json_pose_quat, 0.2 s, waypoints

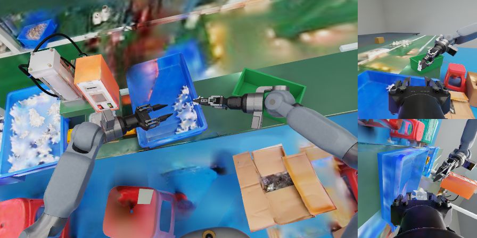R 608 -73 162, 37 89 -25, -24 35 90, 42. L 583 45 188, 31 -89 -33, -95 -32 -3, 41. Camera 152 -35 972, 44 5 -90, -15 -98 -13
{"right": {"position": [0.608, -0.073, 0.162], "rotation": [0.229, 0.012, 0.789, 0.570], "gripper": 0.042}, "left": {"position": [0.583, 0.045, 0.188], "rotation": [0.325, 0.658, -0.483, 0.478], "gripper": 0.041}}

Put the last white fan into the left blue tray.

{"right": {"position": [0.598, -0.017, 0.166], "rotation": [0.152, 0.041, 0.778, 0.608], "gripper": 0.000}, "left": {"position": [0.590, 0.021, 0.177], "rotation": [0.326, 0.659, -0.483, 0.475], "gripper": 0.042}}
